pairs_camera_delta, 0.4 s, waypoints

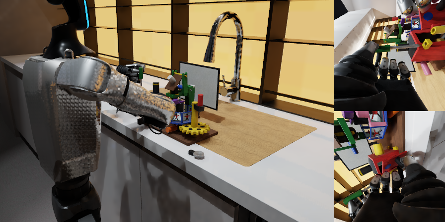R -93 8 943, 60 67 44, 26 36 -90, 14, tips -4 -81 140, -3 -111 141, 3 -82 91, 19 -84 92, 32 -91 85. L -91 -140 972, 61 0 -79, 77 -21 60, 12, tips -1 89 135, 0 117 137, 6 89 85, 19 95 85, 32 100 78. Camera 378, 0 -94 -33

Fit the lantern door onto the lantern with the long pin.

R: position x=-2 y=-3 z=+1 rotation rx=+0.8 ry=-0.4 rz=-1.0 grip=-14 thumb thumb_x=+0 thumb_y=+0 thumb_z=+0 | L: position x=+0 y=+0 z=+0 grip=-12 thumb thumb_x=+0 thumb_y=+0 thumb_z=+0 index index_x=+0 index_y=+0 index_z=+0 middle middle_x=+0 middle_y=+0 middle_z=+0 ring ring_x=+0 ring_y=+0 ring_z=+0
